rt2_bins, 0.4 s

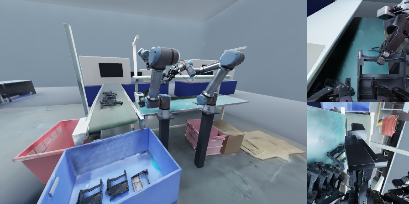R 301 152 410, 33 81 -49, -15 55 82, 17. L 342 268 462, 18 -68 -71, -97 -26 0, 43. Camera -900 611 473, 93 -22 -30, -23 -97 0

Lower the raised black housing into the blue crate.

0 128 128 128 128 128 128 254 135 108 107 120 124 126 128
